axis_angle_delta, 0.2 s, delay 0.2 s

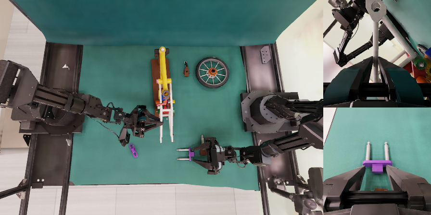R -194 -137 21, -2 82 -58, 100 3 0, 38. L -64 19 149, -12 -98 -18, 70 4 -71, 7. Camera -150 25 793, 22 -2 -97, 0 -100 2

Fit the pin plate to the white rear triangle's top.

right position: 0.2 0.1 -0.1; rotation: -0.33 0.41 -0.85 0.7; gripper: 3.3
left position: 0.0 0.0 0.0; gripper: 0.0
